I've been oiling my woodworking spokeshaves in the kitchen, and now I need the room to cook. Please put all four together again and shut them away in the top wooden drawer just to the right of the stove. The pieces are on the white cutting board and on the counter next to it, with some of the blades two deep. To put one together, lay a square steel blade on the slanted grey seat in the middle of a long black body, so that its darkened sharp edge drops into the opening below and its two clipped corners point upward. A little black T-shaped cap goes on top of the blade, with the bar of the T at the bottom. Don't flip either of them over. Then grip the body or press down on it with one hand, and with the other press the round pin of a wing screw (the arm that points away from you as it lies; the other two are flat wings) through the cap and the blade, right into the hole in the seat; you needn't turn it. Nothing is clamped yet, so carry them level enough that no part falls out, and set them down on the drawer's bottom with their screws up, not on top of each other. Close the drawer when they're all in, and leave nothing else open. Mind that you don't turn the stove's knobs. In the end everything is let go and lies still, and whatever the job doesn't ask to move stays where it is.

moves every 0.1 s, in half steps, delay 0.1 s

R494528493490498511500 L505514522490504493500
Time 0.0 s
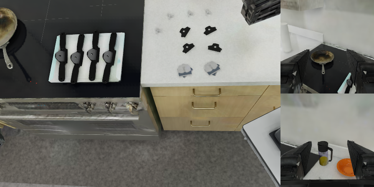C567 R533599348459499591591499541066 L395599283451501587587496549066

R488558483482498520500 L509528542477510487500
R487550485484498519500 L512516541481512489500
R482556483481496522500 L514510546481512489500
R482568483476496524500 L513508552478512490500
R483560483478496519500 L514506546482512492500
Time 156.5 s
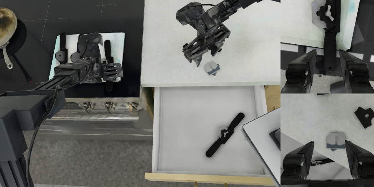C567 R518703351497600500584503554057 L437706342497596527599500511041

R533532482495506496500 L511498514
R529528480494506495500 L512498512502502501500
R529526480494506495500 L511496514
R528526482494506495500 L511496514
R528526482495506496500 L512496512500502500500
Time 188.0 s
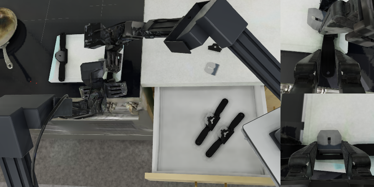C567 R431705354441580495494502600044 L438707342495569572600501506024

R503502503
hold
R503502503
R503502503
R503502503
R503502503
R503502503
R503502503
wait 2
R501502503
R502502505
R501500507
R501500507
R492494498
R494494499
R495496497
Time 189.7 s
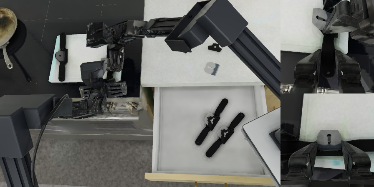C567 R433706355442581495494503600044 L438707342495569572600501506024

R496496498
hold
R496496498
R498496499
R498496499
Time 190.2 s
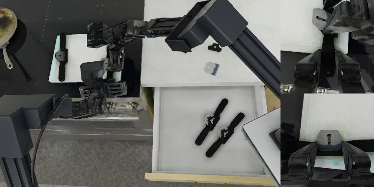C567 R433706355441581494494502600044 L438707342495569572600501506024

R496496498
R496498498
R496496498
R498496499
R496496498
R496496498
R497498497
R496496498
R496496498
R496496498499500502514
R496496498499500502510
R495494497499500502505
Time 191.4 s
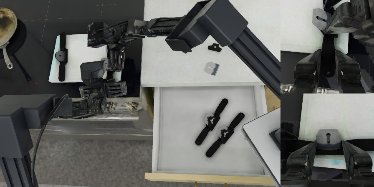C567 R433706355441581494494503600051 L438707343495569572600501506024

R495496497
R496496498
R495496497
R496498498
R496498498
R529466500499504497484
R564436505498506495483
R581436516495514491490 L496502498
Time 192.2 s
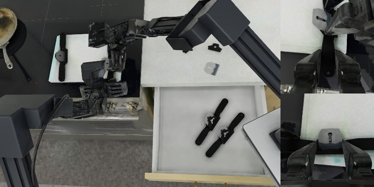C567 R439705355443582494496504600037 L439707343496569572600501505024

R575442519492522488500 L494502499
R545458499492516490500 L494500499
R541466493492514488500 L496500500
R546468495493518486500
R538470498494516489500 L504500500
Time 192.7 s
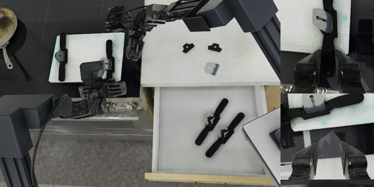C567 R457700361452588499517510598036 L438707343495569572600501506024

R543472502494518489500 L504500500
R550474501495520487500
R537474497496516489500
R541476502496518489500
R549480503495522487500
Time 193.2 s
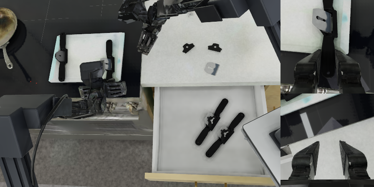C567 R470699365462592502536513592036 L438707343495569572600501506024

R538482500496516489500
R542484504499518488500
R549488503498522486500
R535486501498516490500
R540490505499518488500
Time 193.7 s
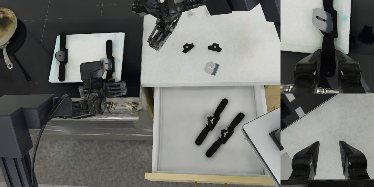C567 R484701368473596505555511583036 L438707343495569572600501506024

R548492507500522487500
R536492503501518489500
R539492507501518489500
R539492507501520489500
R535492505501518489500
